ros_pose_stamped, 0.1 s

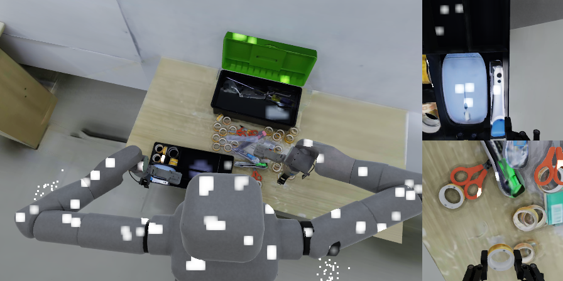R 243 -248 67, 0 0 -100, 86 -51 0, 33. L 235 301 47, 0 0 -100, -98 19 0, 18. Camera -9 24 1211, 33 2 -94, 1 -100 -2
right_pose: {position: {x: 0.2425, y: -0.2479, z: 0.0672}, orientation: {x: -0.868, y: -0.496, z: -0.003, w: 0.000}}
right_gripper: {position: 0.0333}
left_pose: {position: {x: 0.2351, y: 0.3014, z: 0.0474}, orientation: {x: -0.638, y: 0.770, z: 0.000, w: 0.002}}
left_gripper: {position: 0.0178}

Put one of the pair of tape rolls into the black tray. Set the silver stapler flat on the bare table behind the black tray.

right_pose: {position: {x: 0.2422, y: -0.2472, z: 0.0679}, orientation: {x: -0.868, y: -0.497, z: -0.004, w: 0.001}}
right_gripper: {position: 0.0202}
left_pose: {position: {x: 0.2383, y: 0.3000, z: 0.0626}, orientation: {x: -0.638, y: 0.770, z: -0.001, w: 0.003}}
left_gripper: {position: 0.0048}
